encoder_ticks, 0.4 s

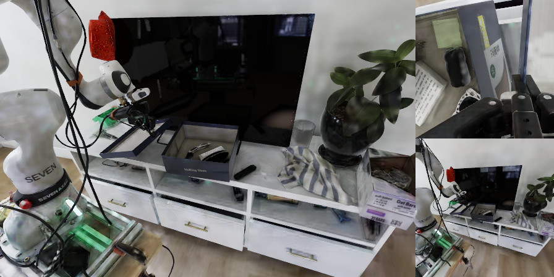R joints 55 21 -45 -147 -24 162 38, 446 19 169, 8 -34 -94, 3 94 -34, 3. Camera -148 -642 714, 70 43 -57, 49 -87 -6
2677,2284,1537,376,1772,3895,2480,3

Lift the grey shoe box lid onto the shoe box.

2901,2231,1347,456,1530,3620,2599,0
